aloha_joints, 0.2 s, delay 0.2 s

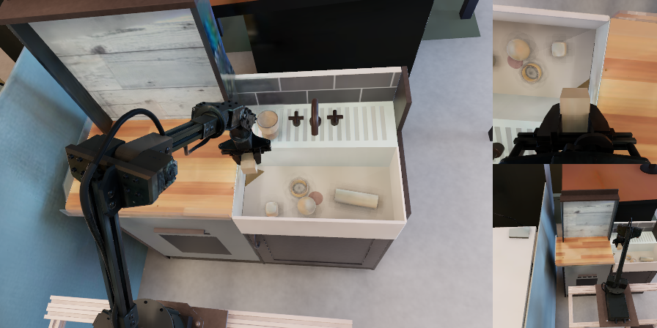R joints -17 34 10 1 46 -24, 347 -100 148, 2 1 -100, -10 99 0, 29. Camera 6 -250 793, 44 21 -87, 11 -98 -18
[-0.291, 0.588, 0.169, 0.018, 0.803, -0.410, 0.52]

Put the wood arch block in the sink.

[-0.385, 0.889, 0.039, 0.004, 0.665, -0.422, 0.33]
